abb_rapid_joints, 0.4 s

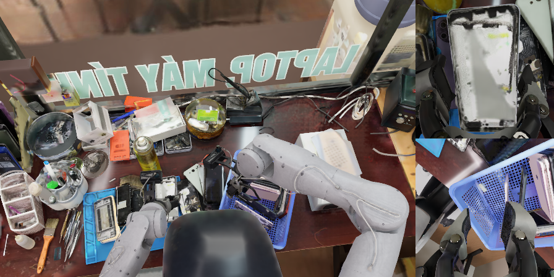R joints 15 -57 -18 -89 18 7 68, 423 -92 195, -6 23 -97, 70 -69 -21, 40. L joints 75 -73 -61 -103 65 31 -59, 455 129 74, 59 -14 -80, -2 -99 16, 82. Camera 33 13 1332, 45 -3 -89, -5 -100 0
T_ROB_R: MoveAbsJ [14.8,-57.1,-18.0,-88.8,18.0,7.2,68.1], vmax, fine, tool0;
T_ROB_R: g_MoveTo 39.7;
T_ROB_L: MoveAbsJ [74.9,-73.1,-61.1,-103.4,65.2,30.9,-58.7], vmax, fine, tool0;
T_ROB_L: g_MoveTo 82.5;

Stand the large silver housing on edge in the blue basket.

T_ROB_R: MoveAbsJ [11.6,-59.4,-13.7,-82.5,24.0,6.3,65.9], vmax, fine, tool0;
T_ROB_R: g_MoveTo 40.3;
T_ROB_L: MoveAbsJ [81.4,-75.1,-65.4,-109.1,60.8,31.4,-52.4], vmax, fine, tool0;
T_ROB_L: g_MoveTo 76.5;
